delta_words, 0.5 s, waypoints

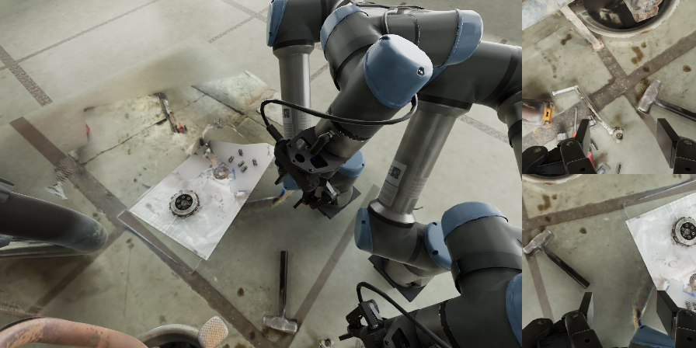R 59 473 241, -33 94 -6, -59 -16 79, 57. L 167 552 -47, -38 90 -19, -33 5 94, 60. Camera 941, 0 86 52, 100 0 0

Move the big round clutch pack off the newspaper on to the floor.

R left 103 down 76 away 20 tipaway 9 ccw 2 tipright 10 open 1 L left 31 down 115 away 47 tipnear 6 cw 46 tipright 11 open 1
